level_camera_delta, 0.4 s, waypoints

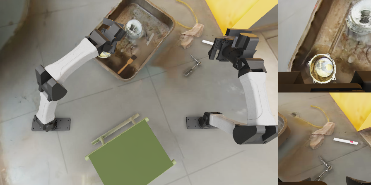R 441 715 382, 1 68 74, 100 0 -1, 73. L -119 788 435, -9 77 63, 95 25 -18, 32. Camera 943, 7 97 24, 100 -7 0

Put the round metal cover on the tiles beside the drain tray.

L517540498495497507499
